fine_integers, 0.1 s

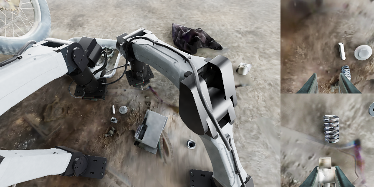R 344 58 62, 1 0 -100, 44 -90 0, 19. L 246 209 110, 0 0 -100, 12 -99 0, 28. Camera 52 -2 562, 44 10 -89, 11 -99 -5
34392,5766,6171,-30609,-7050,-146,1875,24566,20935,10970,-31345,-1876,25,2768

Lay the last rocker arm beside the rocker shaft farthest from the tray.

32891,2377,7990,-30190,-7949,-721,112,24560,20937,10978,-31345,-1873,32,2834
